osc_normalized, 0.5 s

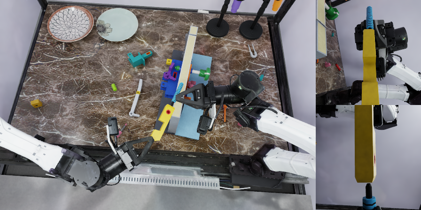R 137 -82 295, -16 99 5, -17 -8 98, 11. L 7 -4 278, 63 -78 -3, -23 -23 95, 16. Camera -156 -26 926, 39 1 -92, 6 -100 2

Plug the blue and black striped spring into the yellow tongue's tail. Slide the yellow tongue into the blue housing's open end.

[-0.002, 0.000, -0.001, 0.000, 0.000, 0.000, 1.00, 0.000, 0.000, 0.000, 0.000, 0.000, 0.000, 1.00]
